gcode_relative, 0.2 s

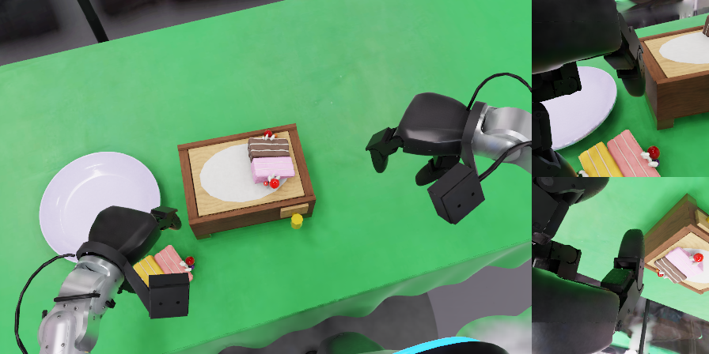R 262 -210 176, -1 12 -99, 59 80 9, 44, tips 13 54 133, 12 106 128, -32 41 64. L 286 151 83, -5 -13 -99, -68 73 -6, 87, tips -4 -33 123, -3 -137 132, -39 -44 57. Camera 72 59 771, 38 -13 -92, -34 -94 0

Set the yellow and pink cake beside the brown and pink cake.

T1 G91 G1 X0.0 Y0.0 Z0.0 A0.0 B0.0 C0.0 S50.0
T2 G91 G1 X-1.6 Y-0.2 Z-3.7 A0.3 B-0.7 C-2.0 S95.0
T2 M100 (thumb) -0.3 1.0 -0.2
